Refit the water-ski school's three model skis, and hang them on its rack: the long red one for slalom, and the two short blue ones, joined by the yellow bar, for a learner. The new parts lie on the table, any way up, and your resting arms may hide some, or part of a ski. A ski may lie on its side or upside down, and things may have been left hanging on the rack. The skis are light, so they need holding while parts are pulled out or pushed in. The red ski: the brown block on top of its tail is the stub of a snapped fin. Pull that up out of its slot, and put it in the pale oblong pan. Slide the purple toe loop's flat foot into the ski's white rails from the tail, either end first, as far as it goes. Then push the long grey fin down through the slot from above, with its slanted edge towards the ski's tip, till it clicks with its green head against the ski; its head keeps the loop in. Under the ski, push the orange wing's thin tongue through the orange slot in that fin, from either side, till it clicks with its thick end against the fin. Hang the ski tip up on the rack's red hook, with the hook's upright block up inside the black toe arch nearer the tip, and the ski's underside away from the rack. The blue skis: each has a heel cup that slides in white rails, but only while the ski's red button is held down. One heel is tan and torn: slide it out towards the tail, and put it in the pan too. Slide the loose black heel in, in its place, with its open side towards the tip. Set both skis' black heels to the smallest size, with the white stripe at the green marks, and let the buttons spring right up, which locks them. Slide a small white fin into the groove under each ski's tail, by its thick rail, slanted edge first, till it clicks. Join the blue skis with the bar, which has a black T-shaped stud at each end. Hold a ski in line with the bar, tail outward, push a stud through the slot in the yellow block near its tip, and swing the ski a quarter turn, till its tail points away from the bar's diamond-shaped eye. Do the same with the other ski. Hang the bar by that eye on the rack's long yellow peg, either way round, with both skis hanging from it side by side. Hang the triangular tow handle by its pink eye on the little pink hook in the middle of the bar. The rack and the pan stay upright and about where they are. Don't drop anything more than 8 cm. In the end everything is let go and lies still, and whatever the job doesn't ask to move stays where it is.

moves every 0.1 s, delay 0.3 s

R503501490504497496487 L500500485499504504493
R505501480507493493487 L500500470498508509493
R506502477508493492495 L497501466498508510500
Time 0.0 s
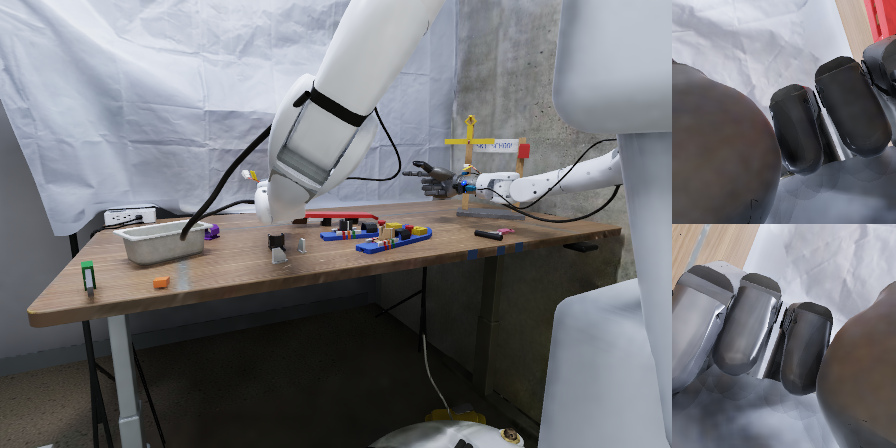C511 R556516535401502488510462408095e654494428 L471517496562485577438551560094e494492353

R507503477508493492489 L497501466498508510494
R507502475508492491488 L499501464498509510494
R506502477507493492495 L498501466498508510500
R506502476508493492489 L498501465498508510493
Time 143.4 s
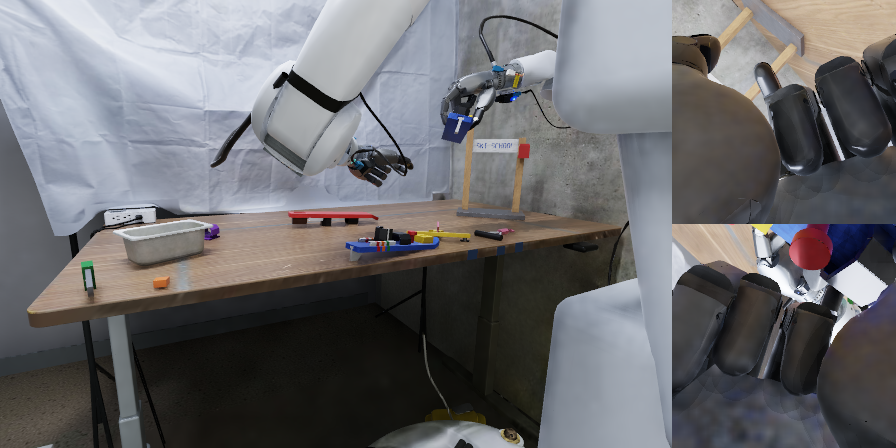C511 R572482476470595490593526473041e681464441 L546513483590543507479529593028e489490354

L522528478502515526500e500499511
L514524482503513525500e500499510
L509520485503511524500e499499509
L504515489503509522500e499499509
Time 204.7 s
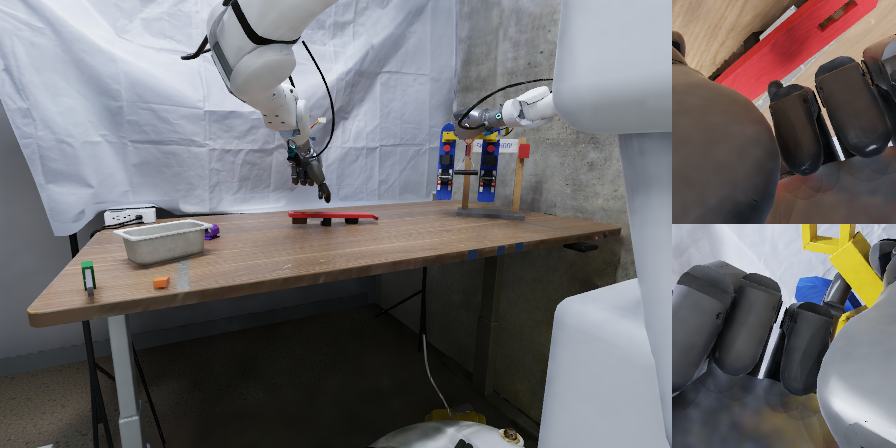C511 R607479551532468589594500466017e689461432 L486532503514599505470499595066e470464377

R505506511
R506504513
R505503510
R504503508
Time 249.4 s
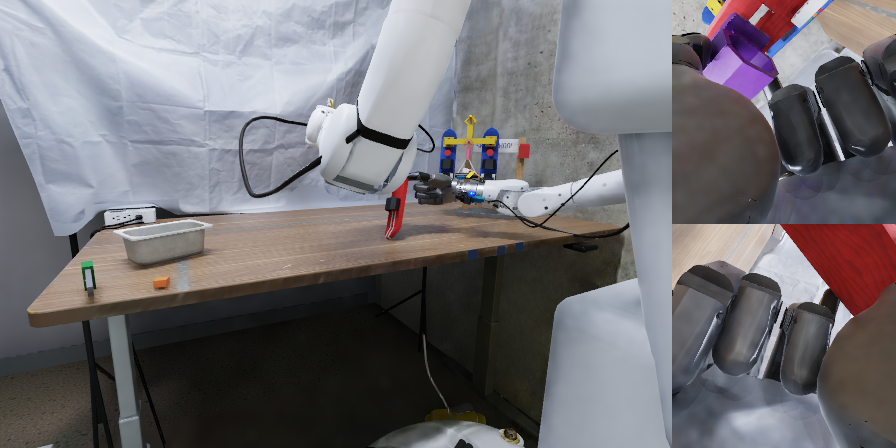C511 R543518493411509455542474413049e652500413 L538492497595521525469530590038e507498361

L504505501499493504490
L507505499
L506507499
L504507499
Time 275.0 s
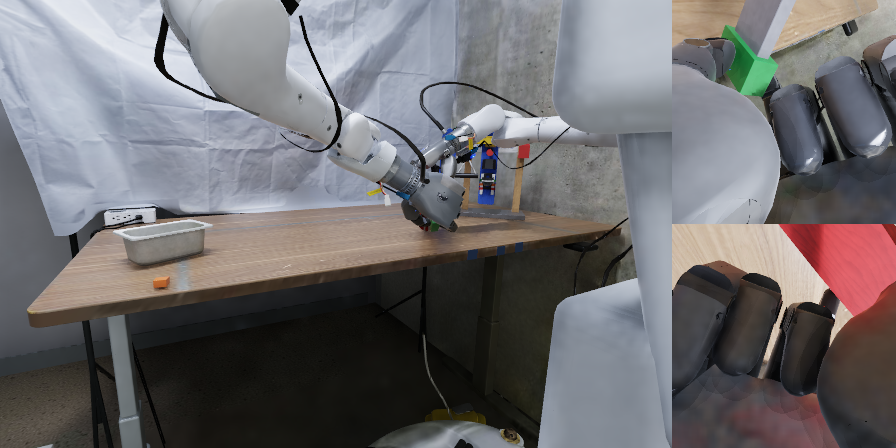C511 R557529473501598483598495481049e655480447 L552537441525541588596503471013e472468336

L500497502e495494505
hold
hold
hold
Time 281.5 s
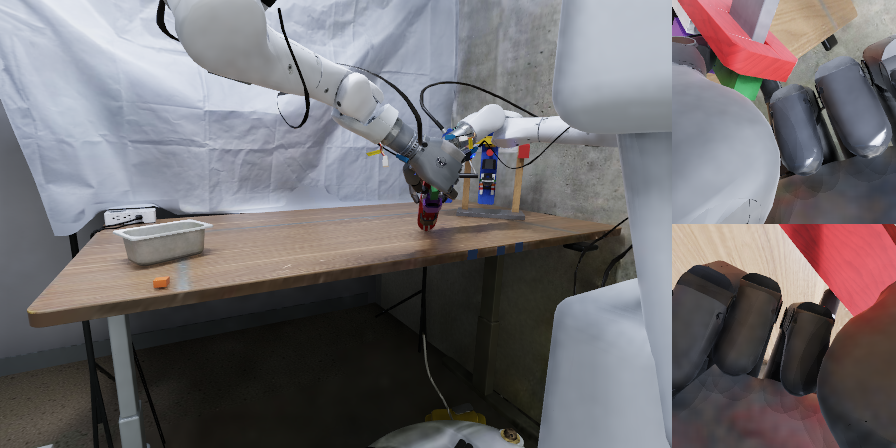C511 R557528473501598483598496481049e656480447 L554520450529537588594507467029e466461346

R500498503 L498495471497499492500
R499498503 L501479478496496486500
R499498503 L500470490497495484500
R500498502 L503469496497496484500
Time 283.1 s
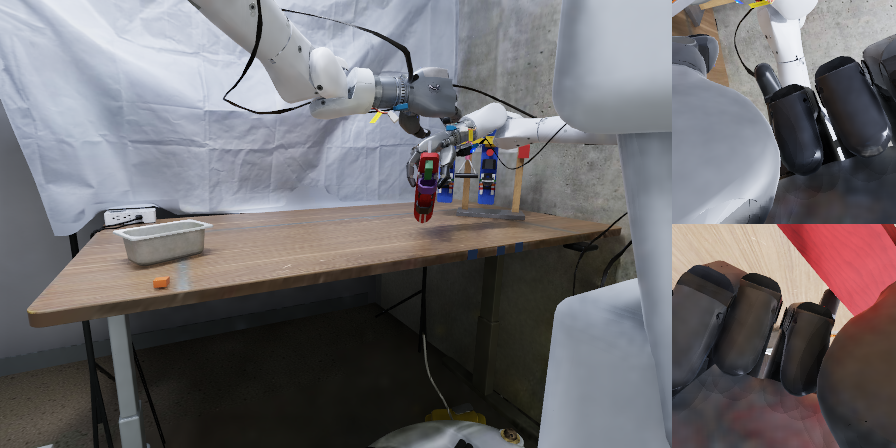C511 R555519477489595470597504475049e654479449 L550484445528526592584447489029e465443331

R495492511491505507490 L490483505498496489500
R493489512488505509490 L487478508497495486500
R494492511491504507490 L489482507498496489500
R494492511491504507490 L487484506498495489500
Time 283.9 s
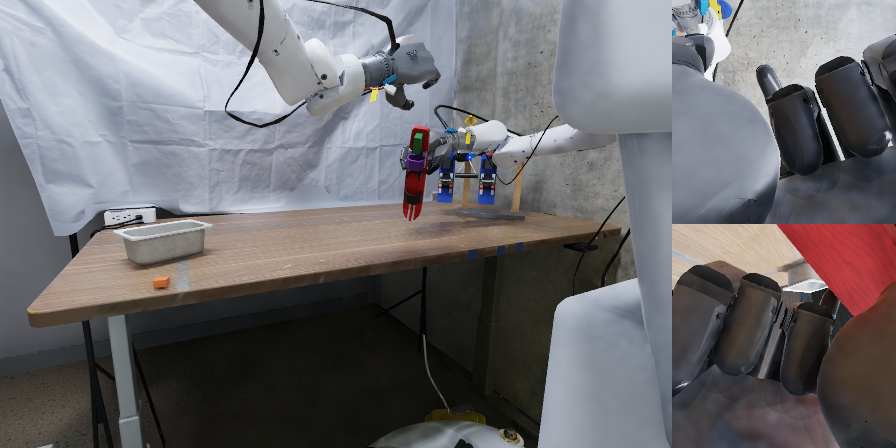C511 R550510486463578449590517460049e646479452 L539467452522522595561421504033e466442328

R489482520485508507490 L468486509497491484500e509515486
R489483519486508505490 L469491507497492485500e513525481
R493487514490505504490 L475495505498494489500
R493487513489506504490 L475494506498493489500
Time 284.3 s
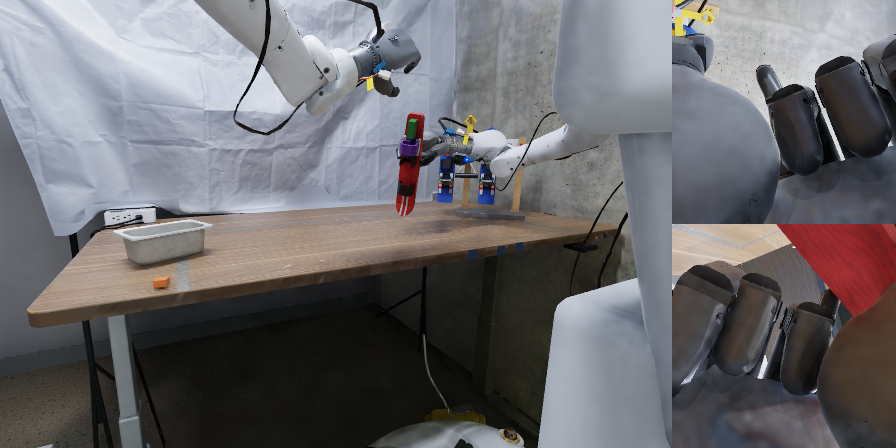C511 R547504492450564441584519450049e640479453 L530459456517521596545411512033e467444325

R491485516487507504490 L471493507497492486500e514525486
R494487513490506503490 L476495505498494489500e517529486
R494490512489506502490 L474494505498494488500
R494488514487508502490 L469493507498492486500
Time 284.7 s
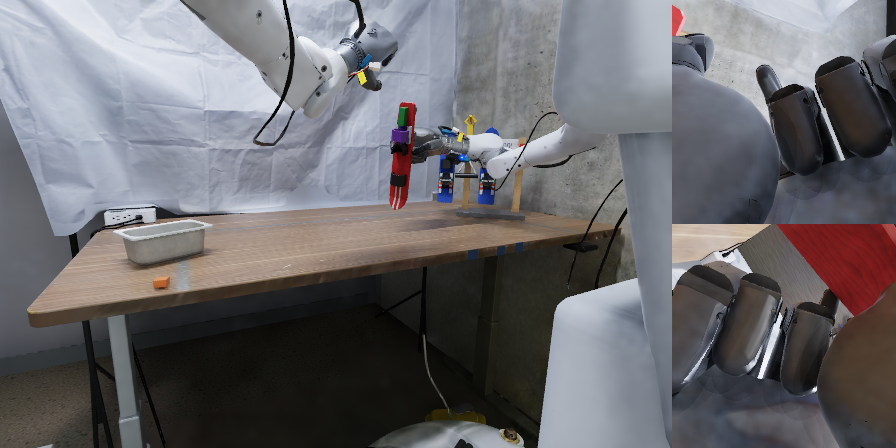C511 R544498499441550436578514439049e639480453 L519456459511522597527406518033e471451320

R496491510490507502490 L475496505498494490500
R497492507490507501490 L475501502498494490500e512515493
R495492509487508500490 L469503502497492487500e514518491
R497493507490506500490 L473504501498493488500
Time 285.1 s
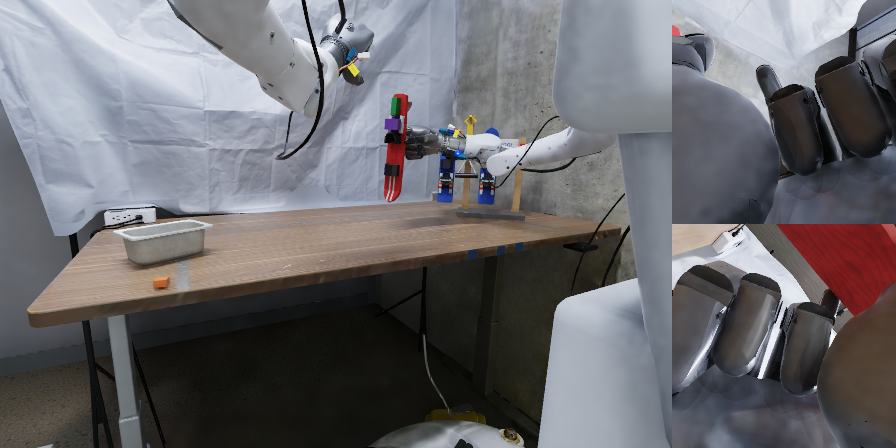C511 R541492505433537436571506430049e643482450 L508453461505523597509403523033e476459316

R497496504491506500490 L474507499498494490500
R496497506489508500490 L469511498498493488500
R497498503490507499490 L471511498497493489500
R498500501491507499490 L472512498497493489500
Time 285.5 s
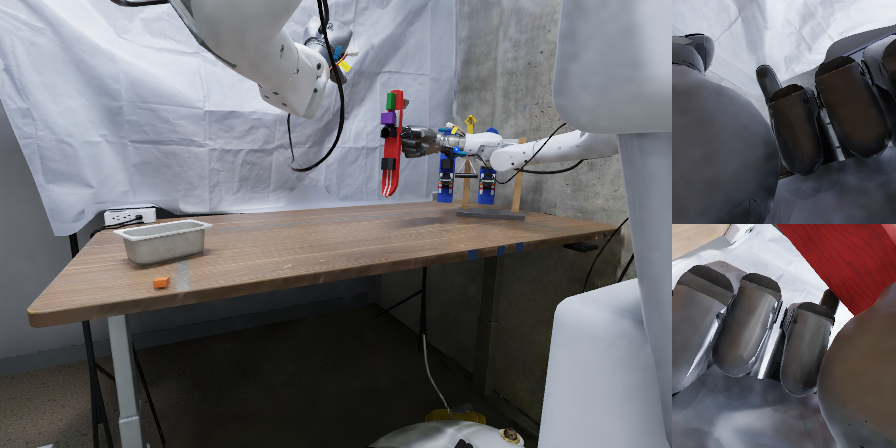C511 R539489509426527438563496423049e648484446 L497453462500526597492404526033e480464314

R498501501490509499490 L469512497497492488500
R498503500490508498490 L471513497498492489500
R497506496490507498490 L471513496498492489500
R497506497490509498490 L468515496497492488500
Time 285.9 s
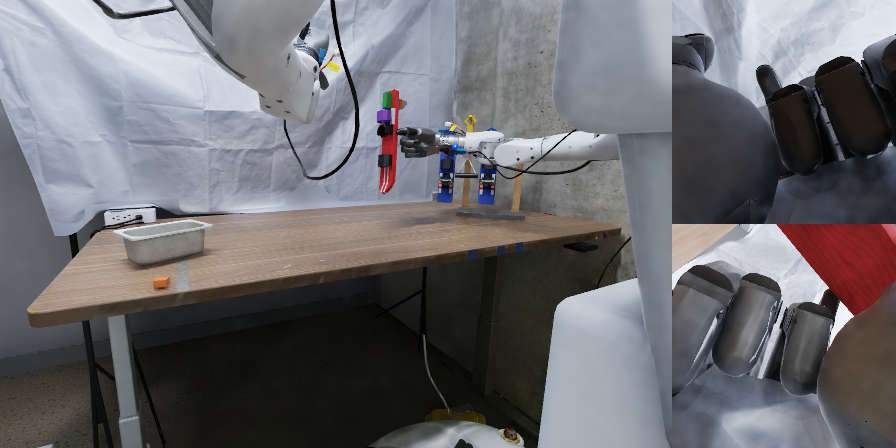C511 R537488512419519444553483417049e654486441 L485457462494530595475407527033e483467312

R497506496491508498490 L471514497497493489500
R497509494491507498490 L472515495498493490500
R496511494490509498490 L472518492498492489500
R496511493490508498490 L474518492497492489500e514511496
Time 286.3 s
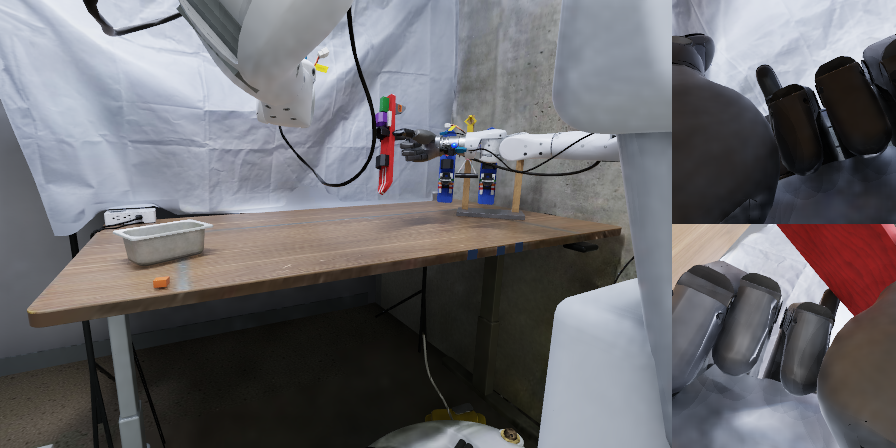C511 R536491513413514452542470414049e659488436 L473462460488534593458413527033e487470310

R494513491491507498490 L476521490497493489500e515511494
R494514492491508498490 L476522487498492489500
R493515491490508499490 L477524486498492489500
R492515490490508499490 L479527486497493489500
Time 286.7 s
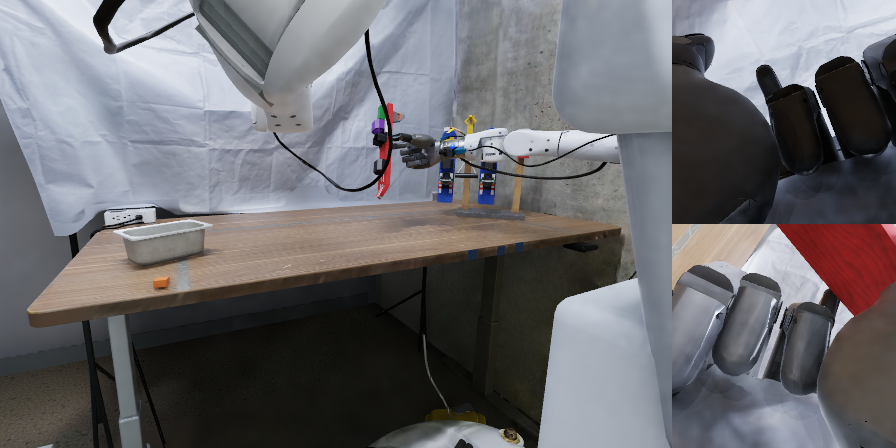C511 R535495512408512462530457415049e661490431 L462468458484540590443421524033e491473309

R491517491491508498490 L479528485497493489500
R489517490491508498490 L478529483497492489500
R492511491494504499490 L487519489498495493500
R490511491493504500490 L488519489498495493500
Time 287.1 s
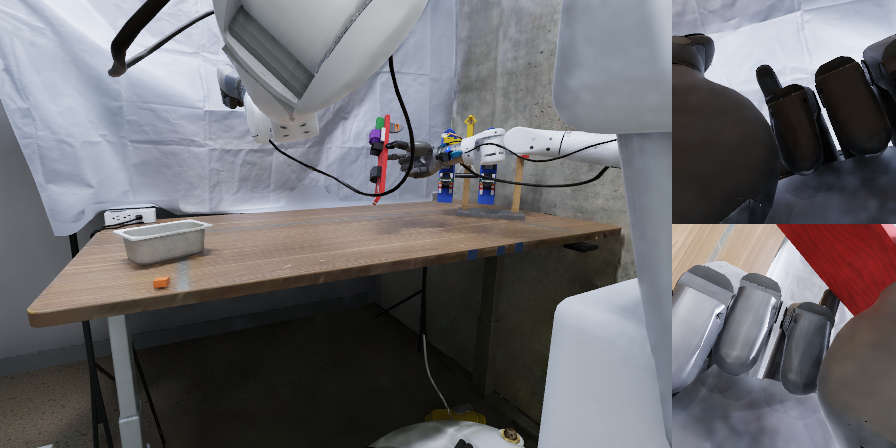C511 R533502510404510472518445418049e660493426 L452476453481545587430432520033e496476307

R489516493492507499490 L484522487498493491500
R485520490490508498490 L480528483498492489500
R489513491494504499490 L488519490499495493500
R487511492494504500490 L488520489498495494500
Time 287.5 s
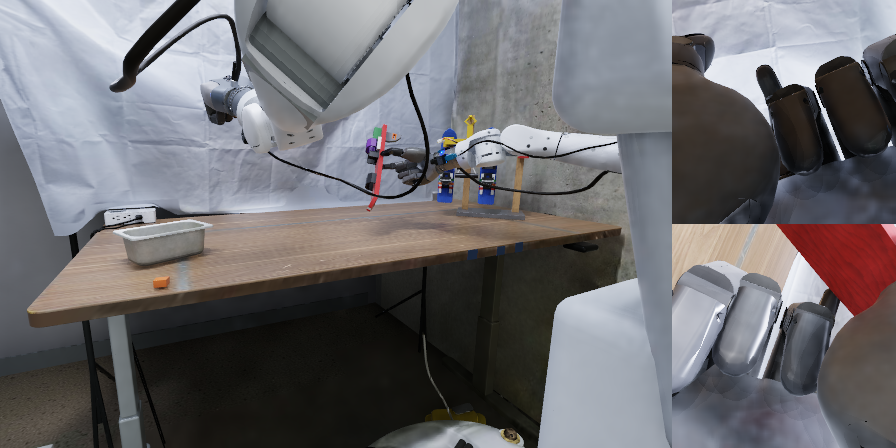C511 R530507509402510480509437423049e656496422 L445484448479550584421441515033e499477305

R484517495492507499490e475509487 L487524486498494491500
R479523491489507498490 L483530481497492489500
R485513493493504500490 L490520488498495493500
R488512496495503500490 L493520487498495494500
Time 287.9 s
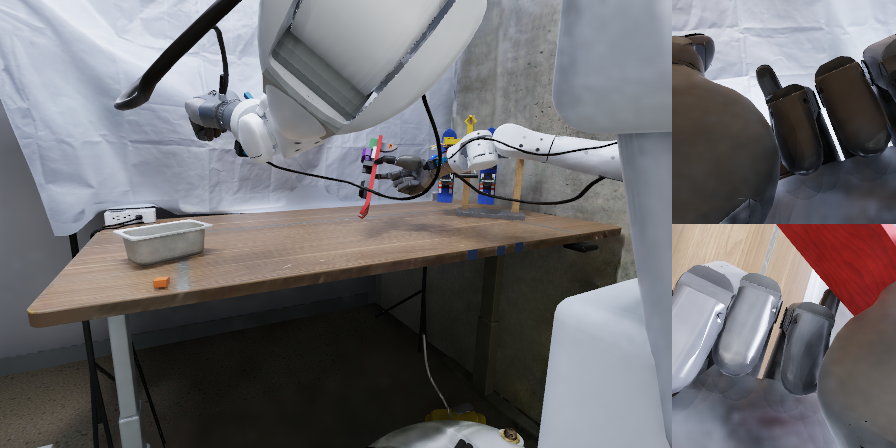C511 R526514507401511488501429430049e650499419 L439493443478554581414450510033e503479304

R488517498494504499490 L493525483498494492500
R484522495493505499490 L491532478498492489500e518507497
R488514496495503500490 L495522485499495493500e514506499
R493509497 L498522484499495493500
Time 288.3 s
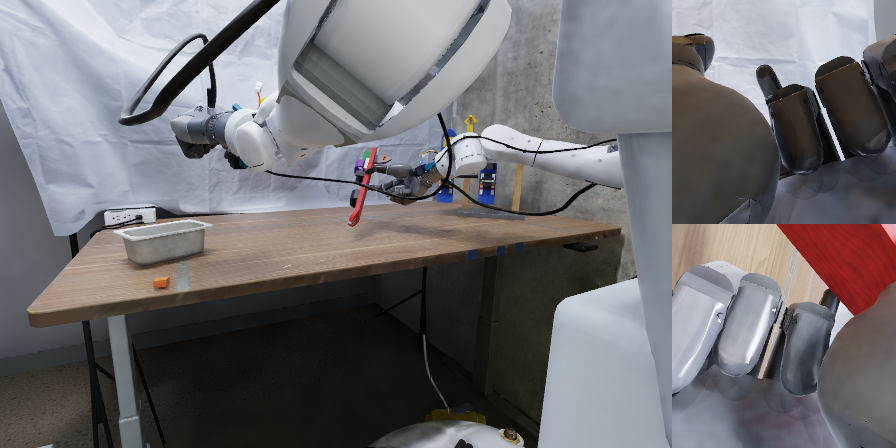C511 R521521505401512494495422437049e641501415 L434501437477559577408460503033e506480304

R498508500 L499526481498494492500
R499510500 L499532476497493490500
R499508499 L501521485499495494500
R499504499 L501520484499495494500
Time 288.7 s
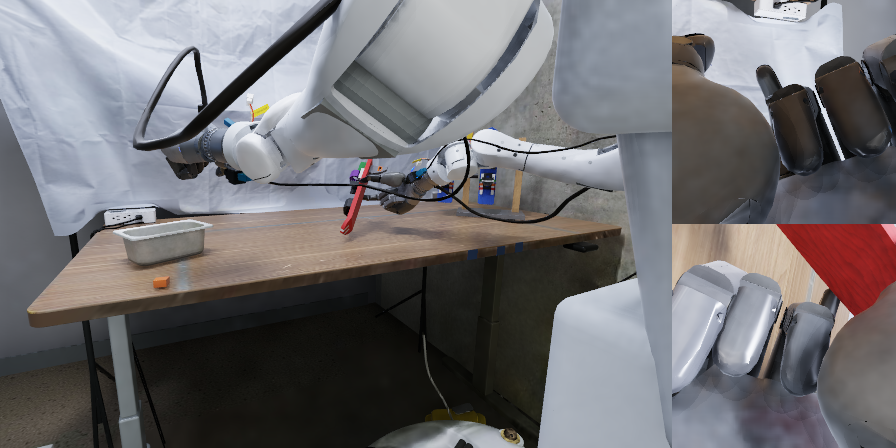C511 R517527504401512497492419442049e636502414 L431510430477563574405470496033e511482303

L501526481498494492500
L501533476498493490500
L501522484499495494500
L500522483498495494500
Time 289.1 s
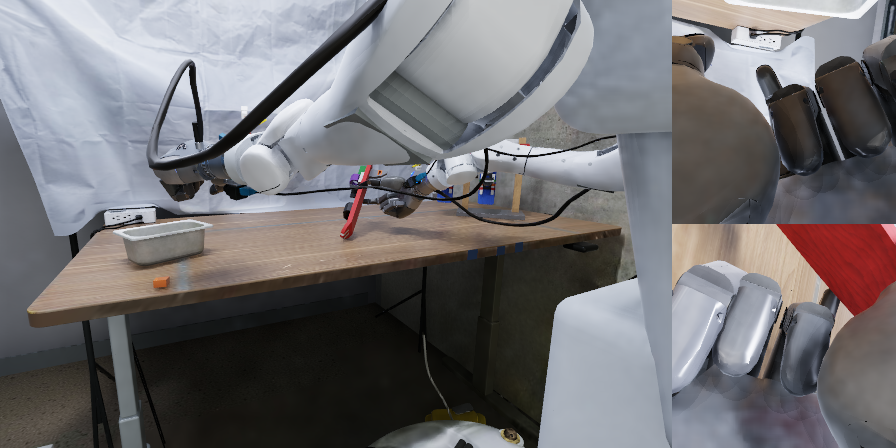C511 R517529504401512497492419442049e636502414 L431519422478567570403480489033e515483302

L501526481498494492500
L500531477498493491500
L501523483499495493500
L500518486499496495500
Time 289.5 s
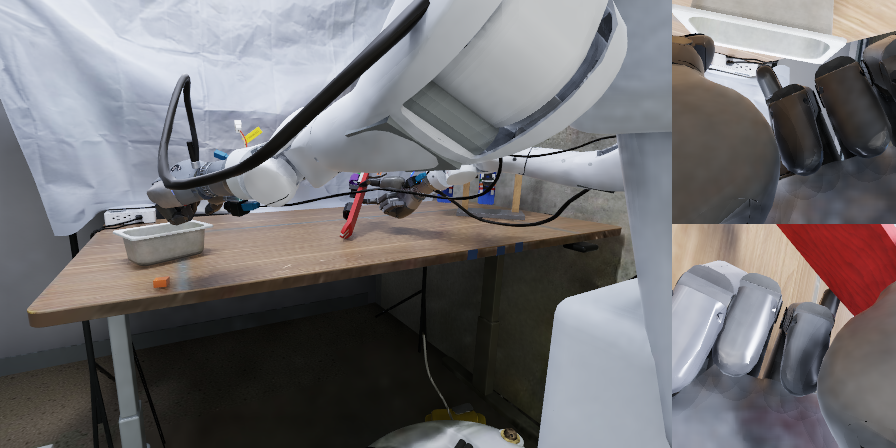C511 R517529504401512497492419442049e636502414 L430529415479571567402489481034e519483301

L500517487499496495500
L501517487498496495500
L501514490499497496500
L501511493500498497500
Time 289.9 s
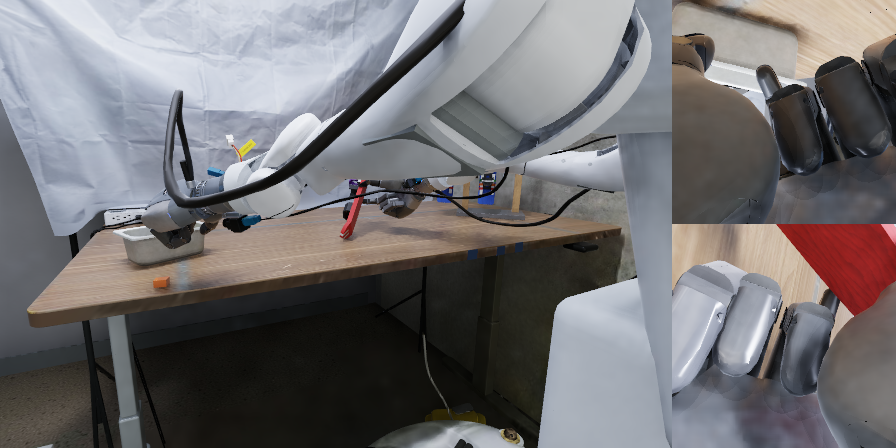C511 R517529504401512497492419442049e636502414 L430537409481574565403497475034e522484301

L501509494500498497500
L501508496
L501507496499499498500
L501507496499499498500
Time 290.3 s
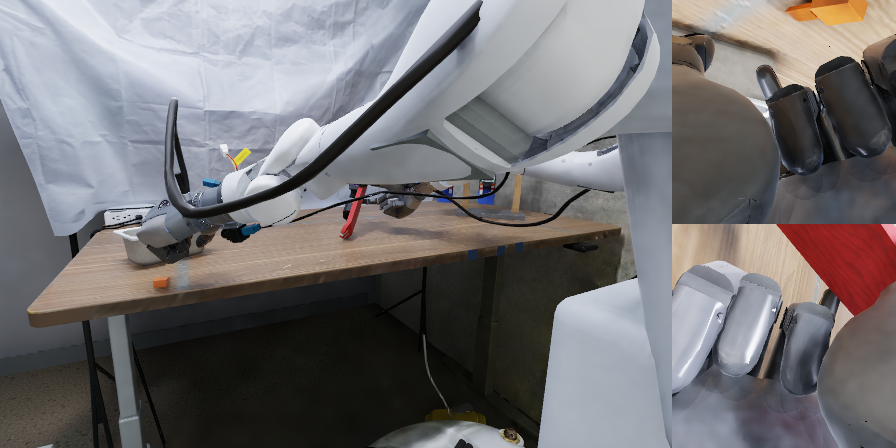C511 R517529504401512497492419442049e636502414 L429542405482576563404502471034e524485302

L501507496500498498500e506503503
L502505498e506503503
L502503500
L501500502
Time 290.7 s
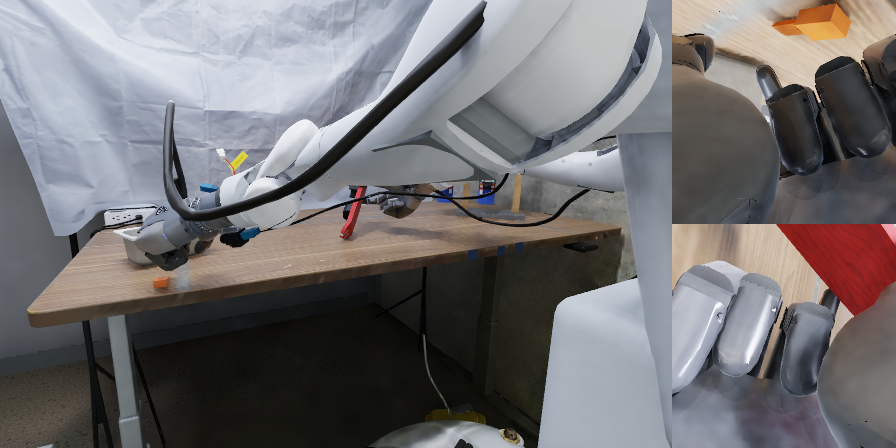C511 R517529504401512497492419442049e636502414 L429544403483577562405504469034e524485302

L501500502
L501500502
L501500502
L501501501
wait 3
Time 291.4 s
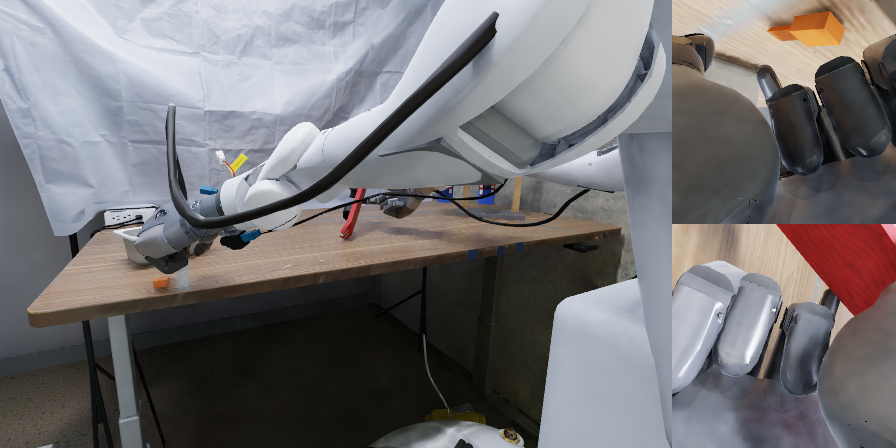C511 R517529504401512497492419442049e636502414 L429545402483577562405505468034e525485302

hold
L495506489500502501500
L489510480500503503500
L487511475498501503500
L489510479499500502500
L490508484500501502500
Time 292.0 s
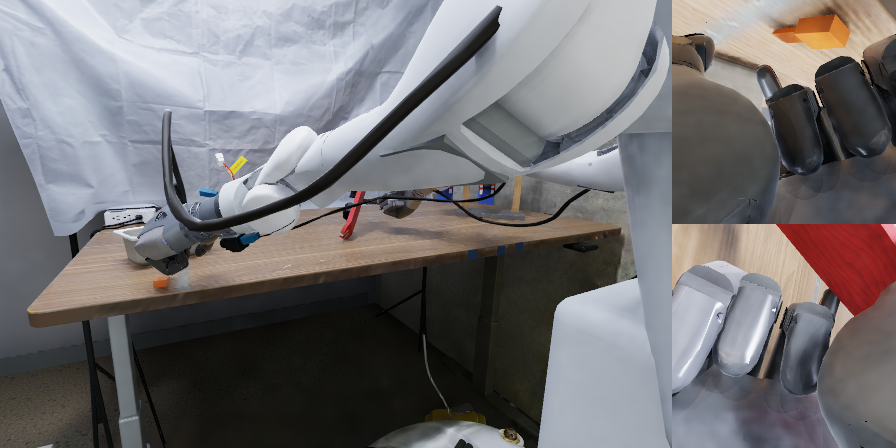C511 R517529504401512497492419442049e636502414 L429546402484576563405504470034e525485301

L490508484
L492507486499501502500
L494504491
L496505495
